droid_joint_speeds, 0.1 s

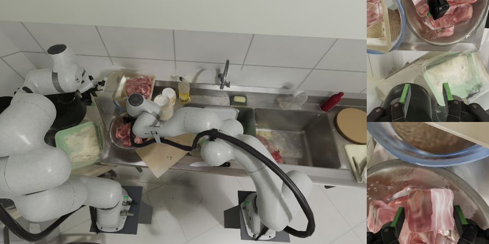R joints 47 61 17 -62 -21 138 46, 454 329 363, 17 25 -95, 41 -90 -16, 81. L joints -6 -15 19 -132 5 117 100, 453 496 589, 0 0 -100, -100 -2 0, 56. Camera -113 -3 1473, 46 3 -89, 4 -100 -1

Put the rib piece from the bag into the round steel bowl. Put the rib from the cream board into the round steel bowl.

[-0.01, 0.00, 0.01, 0.01, 0.01, -0.01, 0.00, 0.11, 0.01, 0.00, 0.00, -0.01, 0.00, 0.01, 0.01, 0.38]
